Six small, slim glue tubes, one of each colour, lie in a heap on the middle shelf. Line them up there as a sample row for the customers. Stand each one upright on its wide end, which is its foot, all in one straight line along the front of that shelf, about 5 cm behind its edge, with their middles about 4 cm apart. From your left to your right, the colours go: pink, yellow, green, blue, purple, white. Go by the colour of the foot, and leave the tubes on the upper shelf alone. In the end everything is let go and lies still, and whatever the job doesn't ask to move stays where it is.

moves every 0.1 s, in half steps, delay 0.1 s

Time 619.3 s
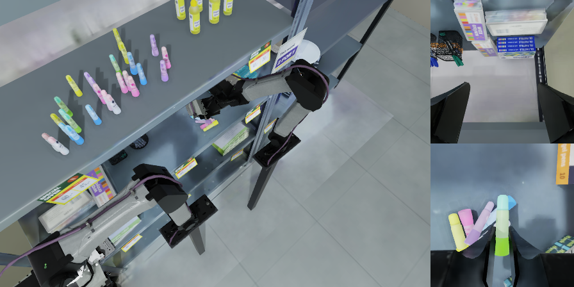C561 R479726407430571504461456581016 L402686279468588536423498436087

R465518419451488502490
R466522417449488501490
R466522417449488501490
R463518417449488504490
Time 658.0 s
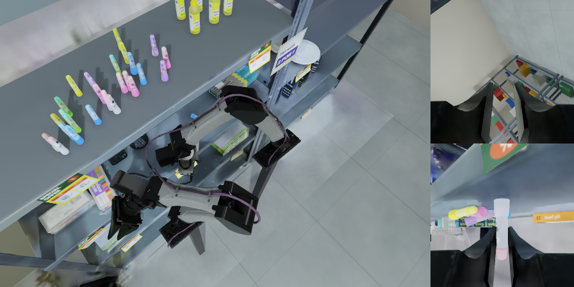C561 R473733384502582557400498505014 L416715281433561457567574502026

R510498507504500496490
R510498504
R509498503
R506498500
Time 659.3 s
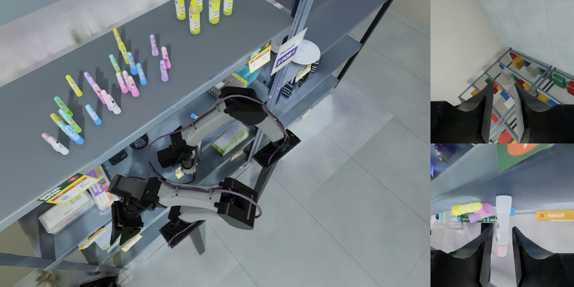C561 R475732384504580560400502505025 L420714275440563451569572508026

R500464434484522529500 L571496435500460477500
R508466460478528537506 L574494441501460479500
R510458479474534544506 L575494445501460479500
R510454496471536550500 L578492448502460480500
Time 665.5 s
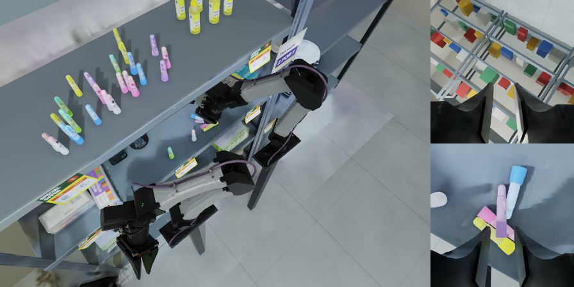C561 R486731405441578519522493597030 L445709254484571431568558544026

R501524501
R501522501
R501522501
R500518503499500499494
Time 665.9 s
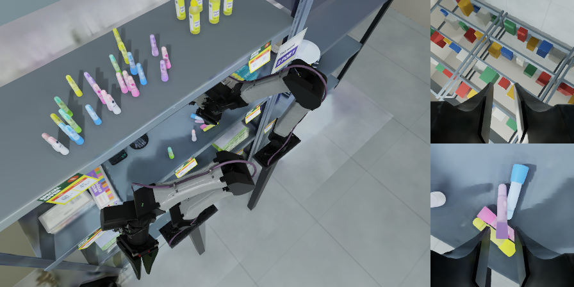C561 R486733405440578519522493597030 L445709254484571431568558544026

R500516503497500497494
R500514503
R500514503
R499512501
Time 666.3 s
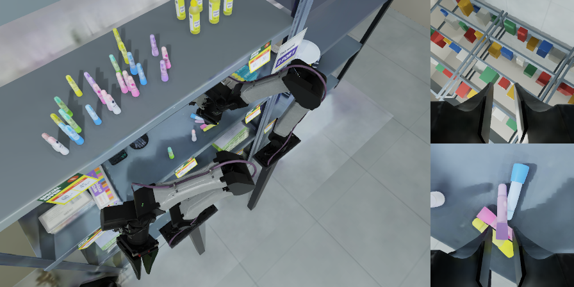C561 R486734405440578518522494597025 L445709254484571431568558544026

R499508501
R499502501500500500475
R497500503501500501475
R497498503501500501486
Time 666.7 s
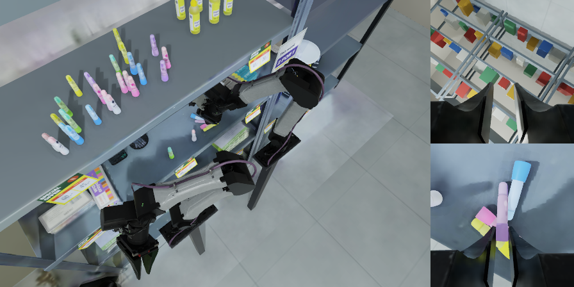C561 R486735405441579518522494597015 L445709254484571431568558544026

R499500501500500500486
R500500500500500500486
R500496500
R497492500
R497482500
R494474500
R493462499
R492450500
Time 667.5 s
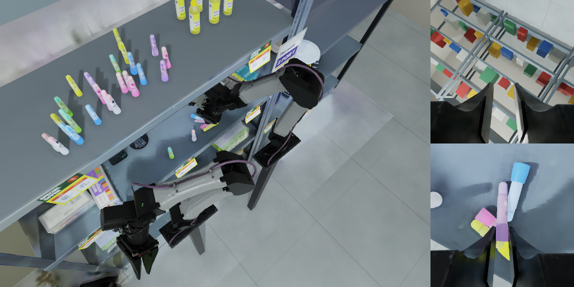C561 R485735405441579518522494597015 L445709254484571431568558544026

R496456499
R501468496
R506478494
R506482494
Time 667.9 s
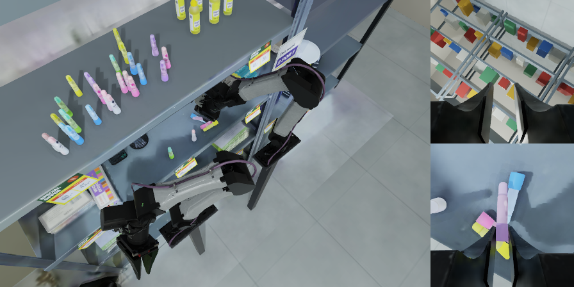C561 R484731406441578518522494597015 L445709254484571431568558544026

R504480496
R503480494
R500480497
R500488497
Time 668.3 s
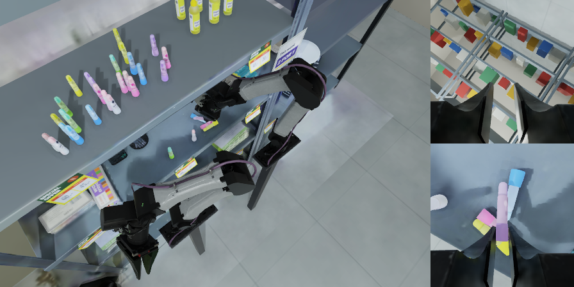C561 R485730406441579518522494597015 L445709254484571431568558544026

R501496499
hold
hold
hold
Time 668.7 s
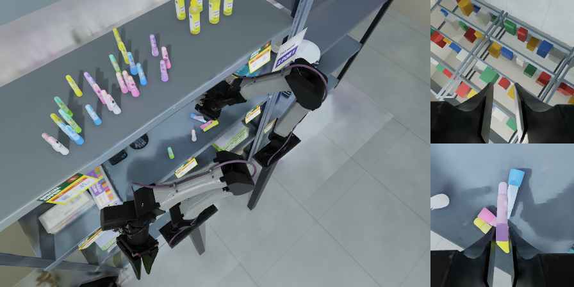C561 R485729406441579518522495597015 L445709254484571431568558544026

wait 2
R472486492504494507490
R447474483507488515490
R437470481509486517490
R426468479509484520490
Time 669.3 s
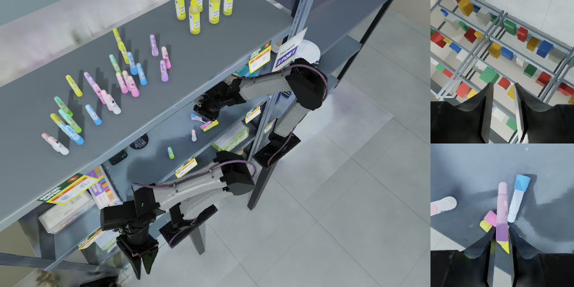C561 R481726402438577516517494598015 L445709254484571431568558544026

R417468473509482522490
R410470466509480522490
R410472461509478522490
R410474458510478524490
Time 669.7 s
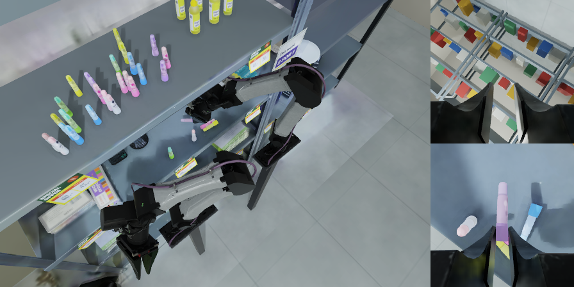C561 R472722397431572512509493599015 L445709254484571431568558544026

R410474452510478524490
R432482470510484518490
R433482469510484518490
R430484460510482518490
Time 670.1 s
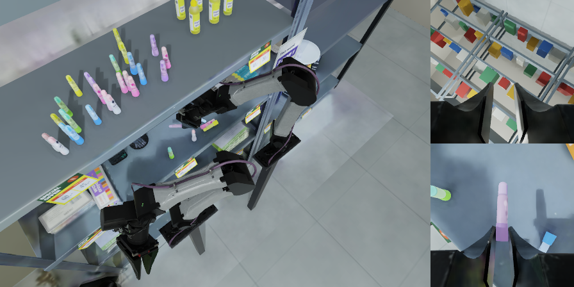C561 R462719389425566505499491600015 L445709254484571431568558544026

R421484446509478520490
R418488435510474518490
R420490436510474518490
R420492436509474520490
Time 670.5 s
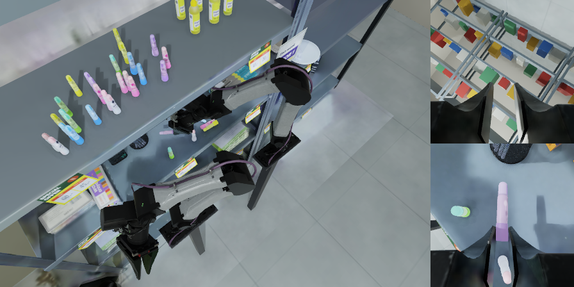C561 R453717379422562498489489599015 L445709254484571431568558544026

R424502432509474517490
R425510431507472515490
R428514428506472514490
R432522426504470510490
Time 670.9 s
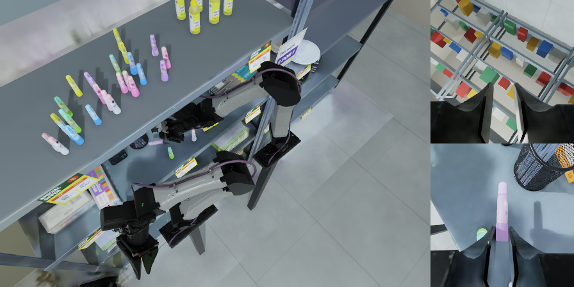C561 R444718368420559490477486596015 L445709254484571431568558544026

R435528423503470508490
R438534420503468508490
R443544423502470507490
R448548427502472507490
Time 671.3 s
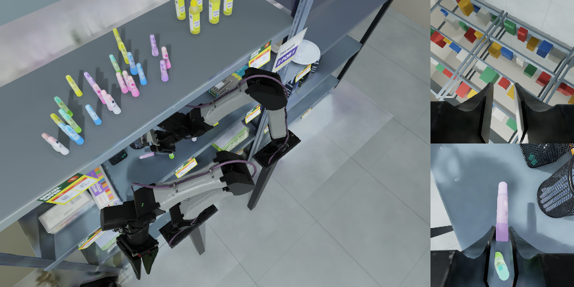C561 R436723357422560480465485592015 L445709254484571431568558544026

R454546436502476507490
R462532453500482508490
R468530464500484508490
R468530469500486508490
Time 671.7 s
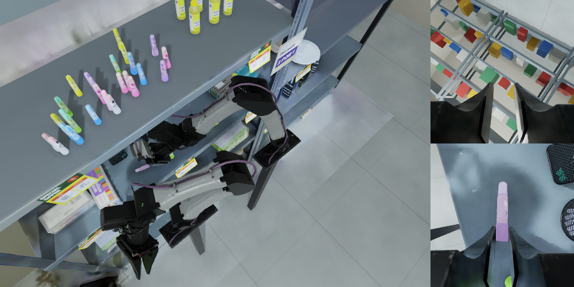C561 R432729349425561473457486589015 L445709254484571431568558544026

R470534471500488508490
R475536471502488507490
R480528475502488507490
R481524482500490508490
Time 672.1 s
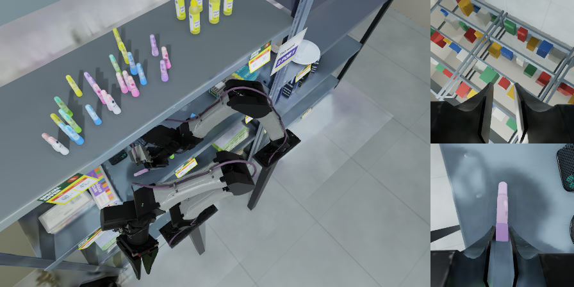C561 R430733346426561471454486588015 L445709254484571431568558544026

R481524488500492508490
R486528489502492507490
R489534492501494504490
R491538492501494504490
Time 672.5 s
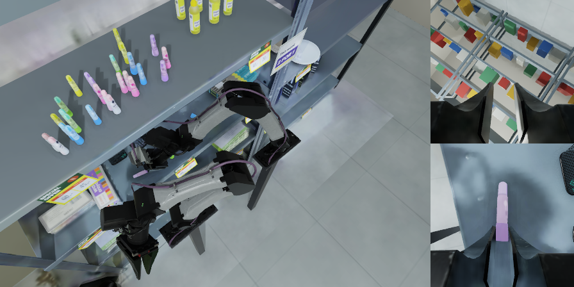C561 R430734345426560470454485587015 L445709254484571431568558544026

R491534492501494504490
R493530490501494504490
R494528492501494504490
R494526492501494504490
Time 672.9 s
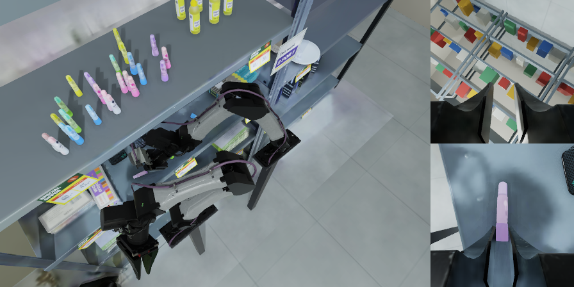C561 R429735345426560470454485587015 L445709254484571431568558544026

R494528492501494504490
R496528493501494504490
R498526493501494501490
R503516494
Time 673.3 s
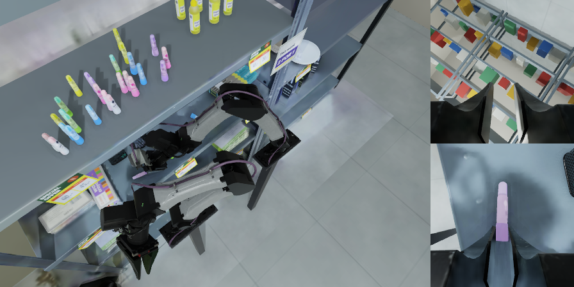C561 R428737345425559470453484587015 L445709254484571431568558544026

R503508497
R504506499
R503506500
R504506501
